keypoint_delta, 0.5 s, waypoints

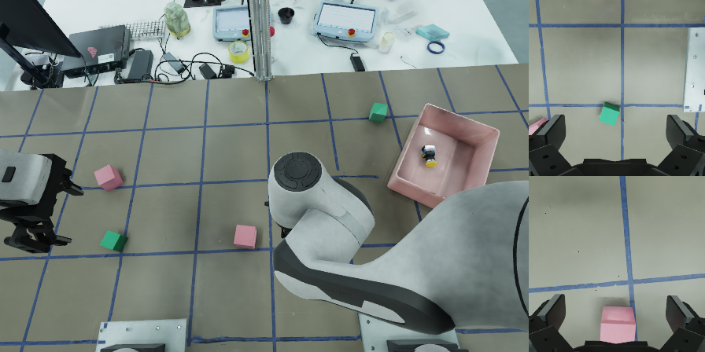R 31 684 165, 0 100 -1, -8 -1 -100, 85. L -385 479 139, 2 100 1, 2 1 -100, 85. Camera 876, -4 91 41, 100 4 0

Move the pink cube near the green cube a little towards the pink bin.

R374613506503499502497501503
